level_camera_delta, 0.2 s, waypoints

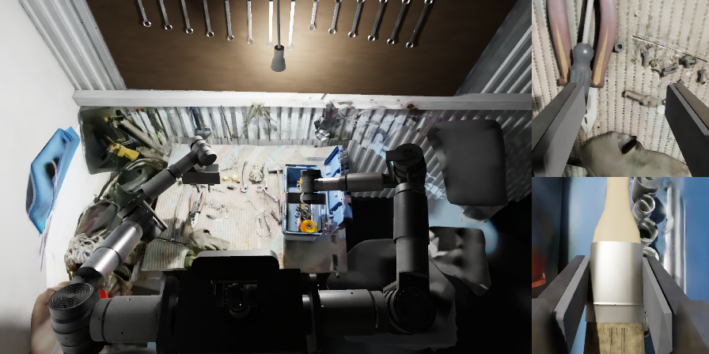R 162 1211 664, 3 89 46, 100 -1 -4, 24. L -259 1188 697, -6 100 -5, 100 6 3, 38. Camera 1319, 0 84 54, 100 -1 0

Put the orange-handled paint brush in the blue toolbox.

R500500500500500500476 L469532484490516497501
